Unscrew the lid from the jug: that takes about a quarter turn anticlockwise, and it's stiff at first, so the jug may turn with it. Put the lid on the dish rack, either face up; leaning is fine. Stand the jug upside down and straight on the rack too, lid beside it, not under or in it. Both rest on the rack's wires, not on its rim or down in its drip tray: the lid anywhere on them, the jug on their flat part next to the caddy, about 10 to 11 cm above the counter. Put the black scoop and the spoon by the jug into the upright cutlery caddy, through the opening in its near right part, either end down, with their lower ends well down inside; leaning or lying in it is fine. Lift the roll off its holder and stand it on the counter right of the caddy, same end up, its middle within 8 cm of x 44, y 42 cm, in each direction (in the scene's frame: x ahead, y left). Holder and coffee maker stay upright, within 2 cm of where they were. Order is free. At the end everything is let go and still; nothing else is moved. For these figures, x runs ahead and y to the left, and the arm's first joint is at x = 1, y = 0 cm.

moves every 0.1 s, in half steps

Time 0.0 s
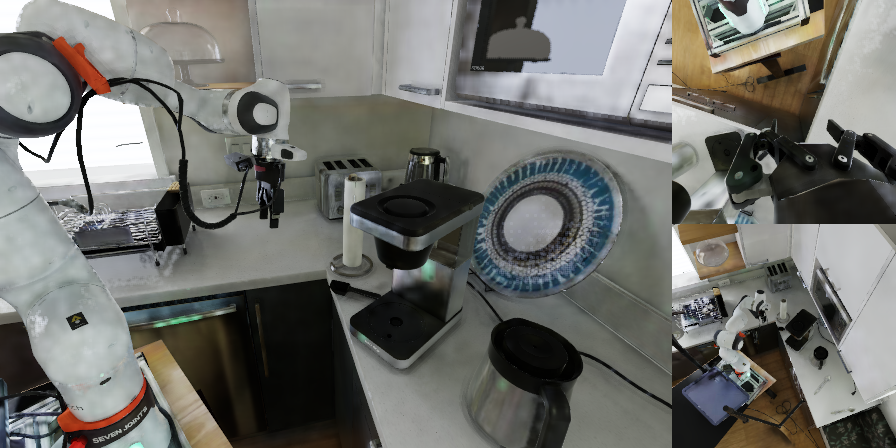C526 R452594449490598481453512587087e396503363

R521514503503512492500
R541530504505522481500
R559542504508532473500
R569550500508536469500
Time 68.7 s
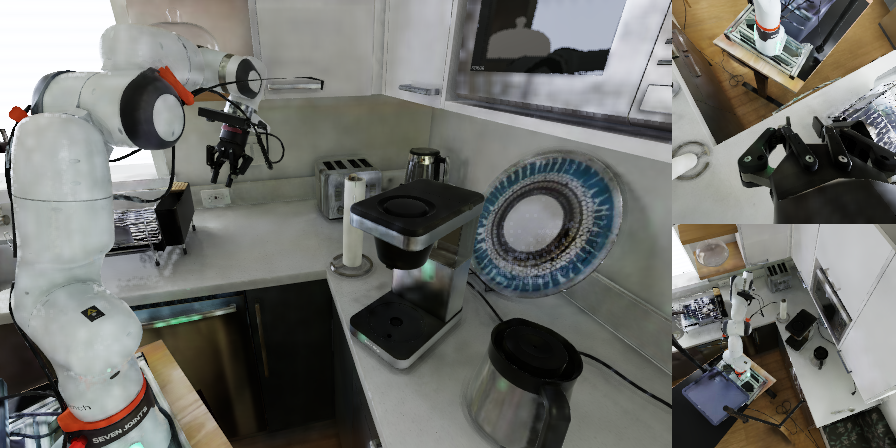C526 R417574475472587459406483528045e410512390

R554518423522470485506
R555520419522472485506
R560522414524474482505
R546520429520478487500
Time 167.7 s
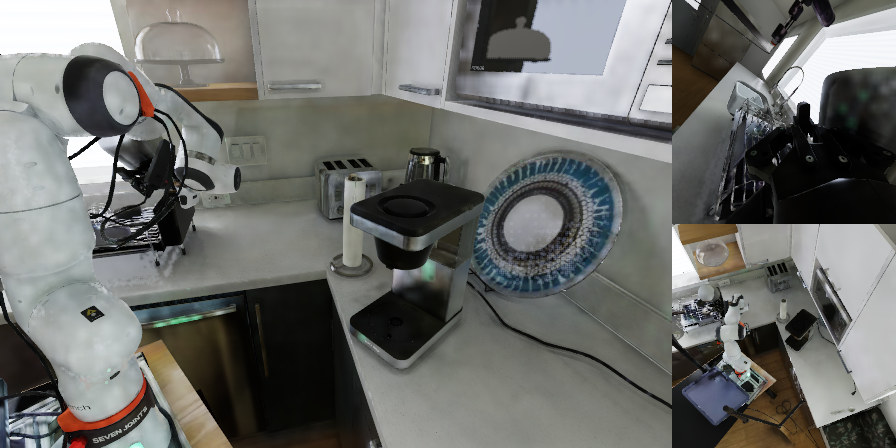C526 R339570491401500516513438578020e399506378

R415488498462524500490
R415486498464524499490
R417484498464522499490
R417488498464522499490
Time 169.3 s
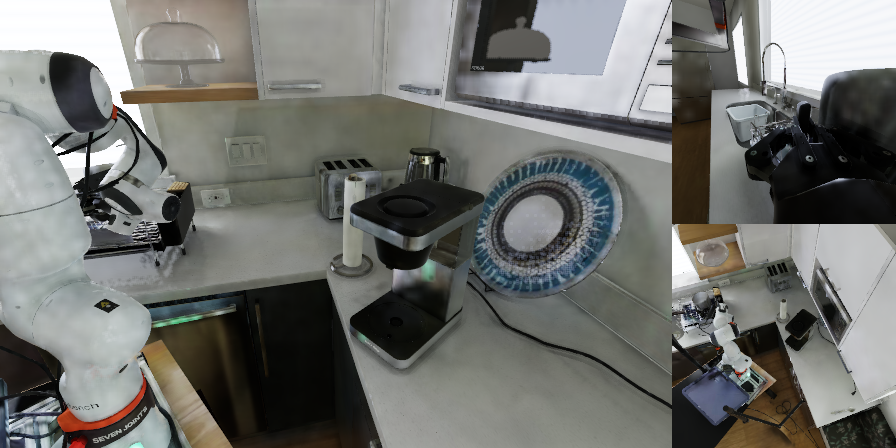C526 R307586488407504537537496593020e390506375

R488514512519500489490
R490512512519500489490
R490512512519502489490
R488510512519502489490
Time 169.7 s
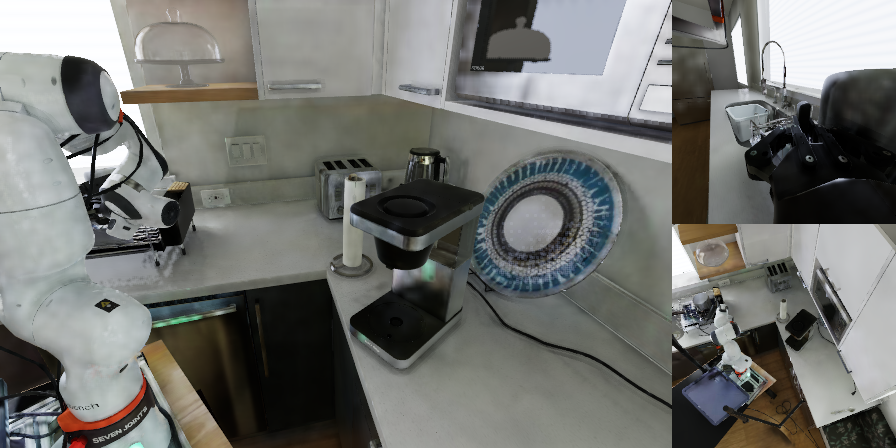C526 R306589488408504538538497592020e391506378

R487508510519500489490
R489502510519500489490
R494498511519500489490
R494494511521500489490
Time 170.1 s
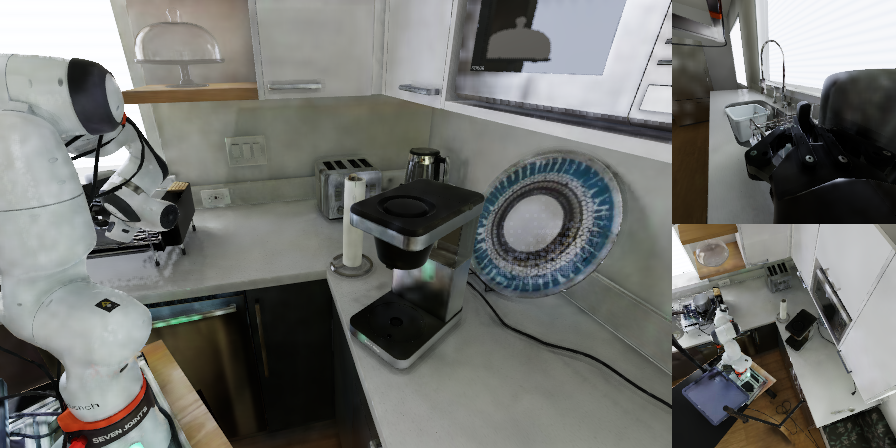C526 R306591488408504539539498592020e391507379

R494492511520498487490
R493492509520498487490
R493492509520498487490
R493492509520498487490
R493492509520498487490
R493492509520498487490
R493492509520498487490
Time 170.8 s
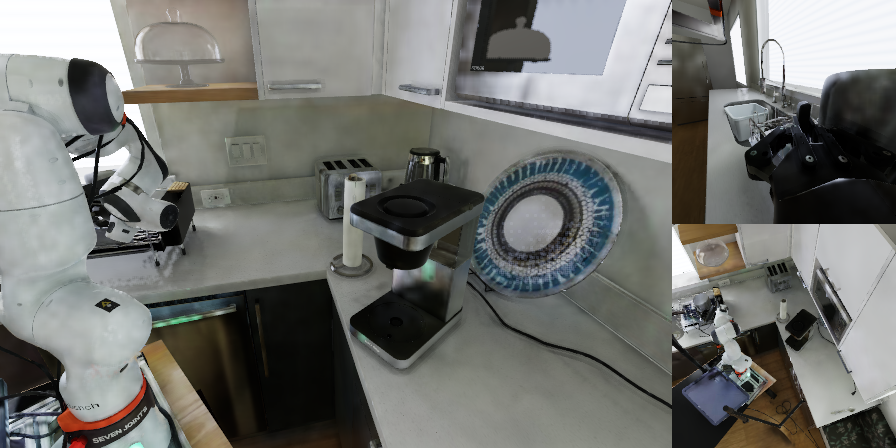C526 R306591488408504539539496592020e391507379

R495490509517498489490
R497490508513498492490
R501494506507498495490
R503498504505498495490
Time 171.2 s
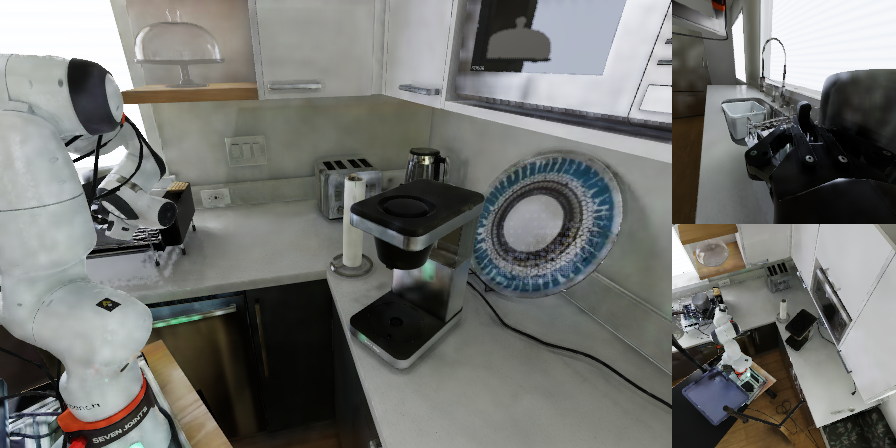C526 R305590489408504539538490592020e391507379

R505500503505498495490
R504500501
hold
hold
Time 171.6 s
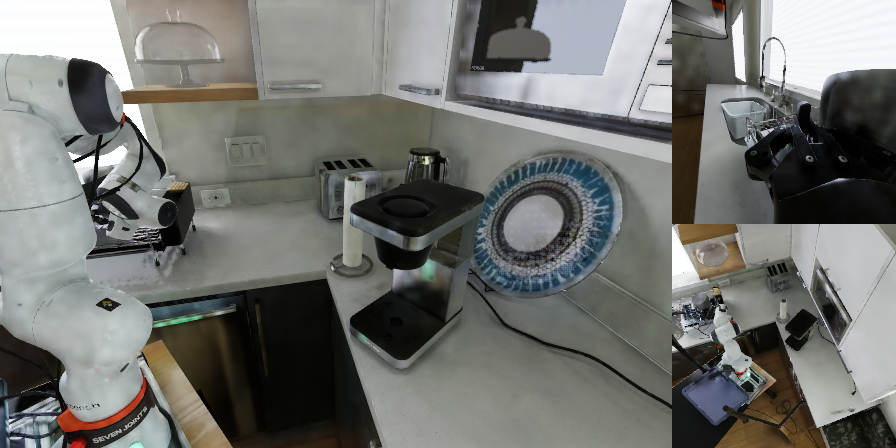C526 R305590489408505539538490592020e391507379

hold
hold
hold
hold
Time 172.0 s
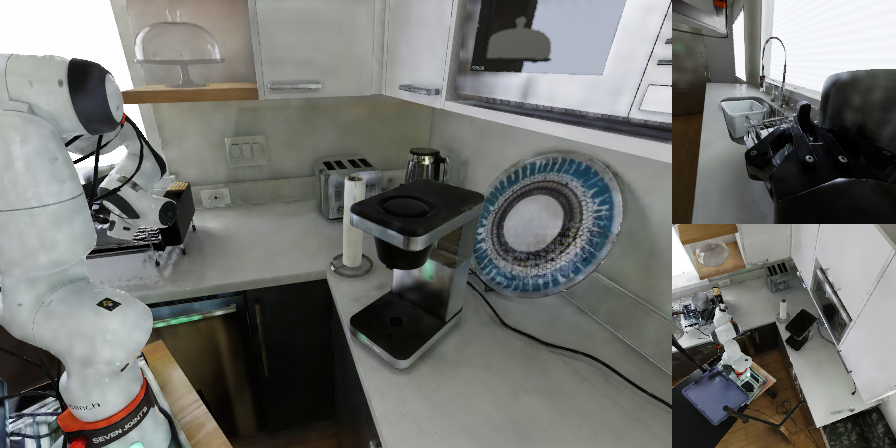C526 R305590489408505539538488592020e391507379

hold
hold
hold
hold
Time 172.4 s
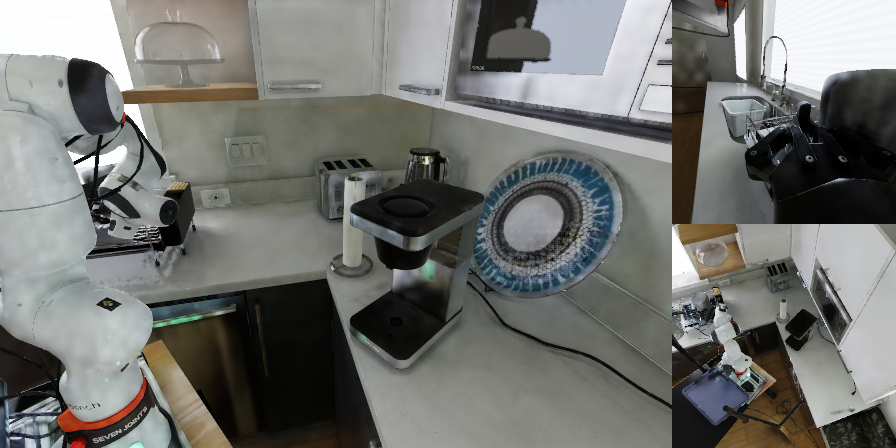C526 R305590489408505538537487592020e391507380

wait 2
R503510495499502506490
R509522491500502512490
R510534486502502516490
R512538486503502520490
R511530490501504520490
